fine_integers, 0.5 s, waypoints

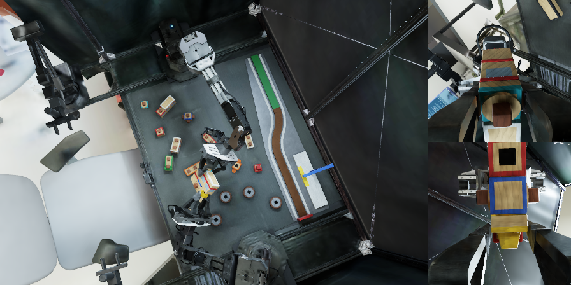R -124 -155 262, 63 72 28, -65 31 70, 31. L -96 -91 260, -76 -33 -56, 65 -31 -70, 31. Camera -107 -197 1349, 8 18 -98, 93 -37 1
-12374,-15512,26201,-294,14305,14003,3074,-9609,-9075,25952,-19499,-16555,12942,3110

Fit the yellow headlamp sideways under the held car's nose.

-12384,-15644,26211,-294,14298,13998,4698,-9669,-8883,25923,-19513,-16474,12866,0
